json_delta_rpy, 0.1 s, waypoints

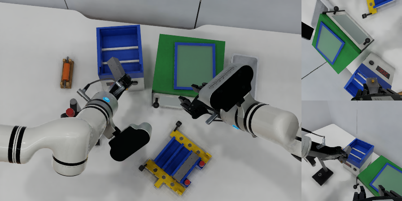R 396 -51 246, 41 54 -74, 78 -62 -2, 33. L 430 112 186, 67 -10 -73, -50 67 -55, 22. Camera 115 3 1025, 31 4 -95, 12 -99 0

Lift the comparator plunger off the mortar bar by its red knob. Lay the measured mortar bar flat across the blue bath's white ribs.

{"right": {"position": {"x": 32.7, "y": -32.1, "z": 26.2}, "rotation": {"roll": -2.5, "pitch": 0.7, "yaw": -1.3}}, "left": {"position": {"x": 76.9, "y": 1.3, "z": -8.4}, "rotation": {"roll": 16.2, "pitch": 4.5, "yaw": -18.1}, "grip": 0.00}}
